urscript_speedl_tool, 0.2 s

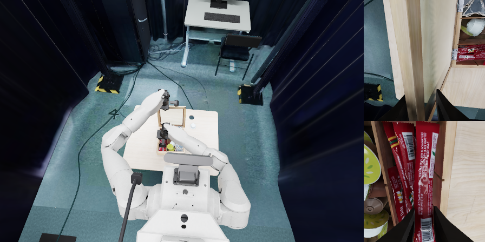R -137 1345 517, -21 98 -1, -98 -21 3, 22. L -108 1173 707, 0 100 9, -4 9 -99, 32. Camera 1446, 2 89 45, 100 -2 0

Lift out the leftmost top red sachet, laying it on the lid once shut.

speedl(in_tool([-0.001, -0.049, -0.060, 0.04, 0.04, 0.01]), a=5) # right
rq_move(205) # right
speedl(in_tool([-0.001, -0.009, -0.011, 0.04, 0.01, -0.02]), a=5) # left
rq_move(166) # left
